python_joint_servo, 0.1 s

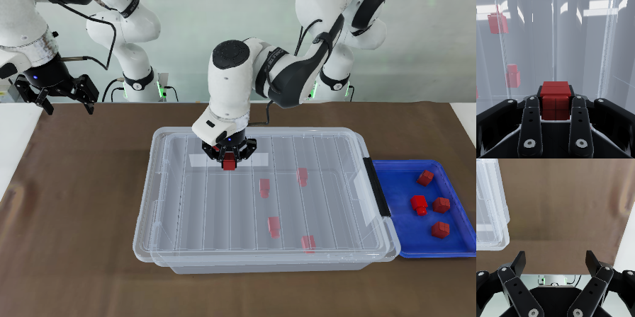R joints 4 -1 -4 -92 -1 87 1, 534 -402 354, -8 -1 -100, 2 -100 1, 88. L joints -32 33 -14 -68 7 102 -42, 568 -39 197, 0 0 -100, -1 -100 0, 32. Camera 1062 -44 886, -59 4 -80, 2 100 3
right.servo_j([0.076, -0.013, -0.070, -1.599, -0.020, 1.519, 0.010])
right.gripper.move(0.088)
left.servo_j([-0.563, 0.572, -0.249, -1.195, 0.128, 1.778, -0.738])
left.gripper.move(0.032)

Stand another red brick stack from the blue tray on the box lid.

left.servo_j([-0.562, 0.565, -0.245, -1.204, 0.127, 1.778, -0.737])
left.gripper.move(0.000)
